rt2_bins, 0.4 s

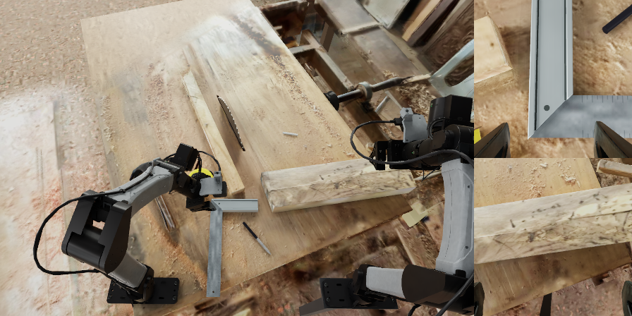R 278 -349 301, 45 3 -89, 3 -100 -2, 98. L 264 123 64, 3 -54 -84, -100 -3 -1, 58. Camera -106 39 908, 53 1 -85, 1 -100 0

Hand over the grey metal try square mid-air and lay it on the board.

0 128 128 128 128 128 128 0 128 128 128 128 128 128 104
